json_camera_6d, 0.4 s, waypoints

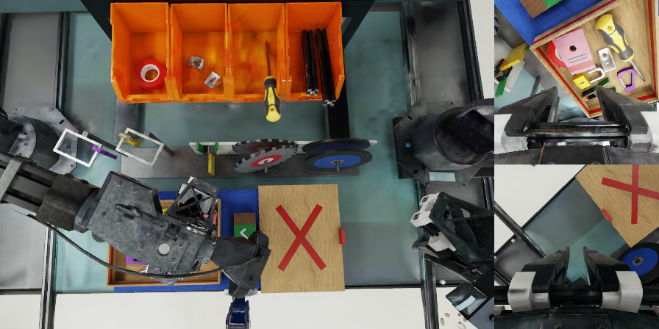R 272 128 431, -19 35 92, -77 -64 9, 20. L -114 99 498, -23 6 97, -41 90 -15, 51. Camera 682, 2 -16 -99
{"right": {"position": [0.272, 0.128, 0.431], "rotation": [-0.614, 0.686, -0.390, -0.767, -0.636, 0.089], "gripper": 0.020}, "left": {"position": [-0.114, 0.099, 0.498], "rotation": [0.883, 0.431, 0.188, -0.407, 0.900, -0.152], "gripper": 0.051}}

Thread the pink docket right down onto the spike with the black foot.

{"right": {"position": [0.272, 0.128, 0.431], "rotation": [-0.615, 0.685, -0.391, -0.766, -0.636, 0.090], "gripper": 0.020}, "left": {"position": [-0.122, 0.106, 0.500], "rotation": [0.945, 0.101, 0.312, -0.053, 0.986, -0.159], "gripper": 0.053}}
